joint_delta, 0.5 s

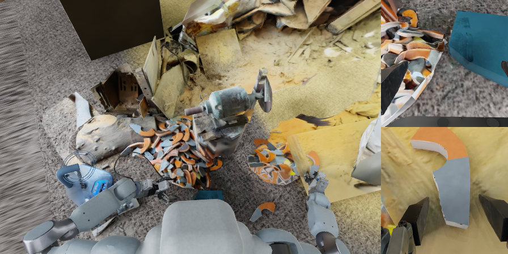R joints -70 41 17 52 65 0 0, 404 -703 83, 66 -36 -66, -47 -88 1, 60. L joints 40 -25 35 -106 -29 9 31, 321 90 232, 13 -72 -68, -98 -18 0, 101. Camera 0 11 1560, 45 -1 -89, -5 -100 -2

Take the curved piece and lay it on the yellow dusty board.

R382441560642556484554528 L500500500500500500500501
